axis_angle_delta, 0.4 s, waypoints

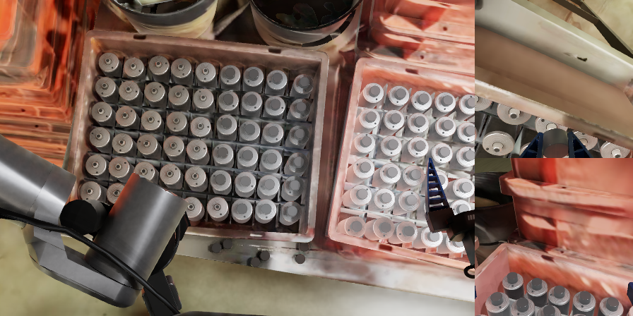R 339 -318 229, 93 25 -27, 27 -96 2, 101. L 223 128 159, 9 10 -99, -43 90 5, 15. Camera 180 -12 1020, 17 1 -98, 7 -100 0

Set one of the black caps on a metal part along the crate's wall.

left position: 3.6 4.0 -1.9; rotation: 0.06 0.03 1.00 42.0; gripper: 0.0
